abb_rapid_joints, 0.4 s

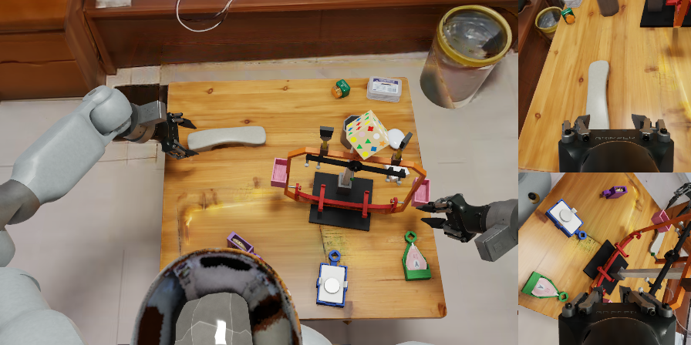R joints 24 -14 -77 114 -6 29 -42, 362 -364 247, 39 46 -80, 70 42 58, 25. L joints 10 -49 45 -65 -19 12 49, 616 127 97, 25 -53 -81, -97 -12 -22, 66. Camera -64 -32 1318, 44 0 -90, 0 -100 0
T_ROB_R: MoveAbsJ [24.0,-13.7,-76.6,114.4,-6.0,28.5,-41.8], vmax, fine, tool0;
T_ROB_R: g_MoveTo 24.6;
T_ROB_L: MoveAbsJ [9.6,-49.1,45.3,-65.0,-19.1,12.4,48.6], vmax, fine, tool0;
T_ROB_L: g_MoveTo 66.0;

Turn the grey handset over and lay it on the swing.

T_ROB_R: MoveAbsJ [23.4,-18.6,-73.2,106.2,9.3,35.9,-48.1], vmax, fine, tool0;
T_ROB_R: g_MoveTo 25.6;
T_ROB_L: MoveAbsJ [6.5,-56.5,47.0,-54.3,-17.7,10.8,52.4], vmax, fine, tool0;
T_ROB_L: g_MoveTo 67.3;
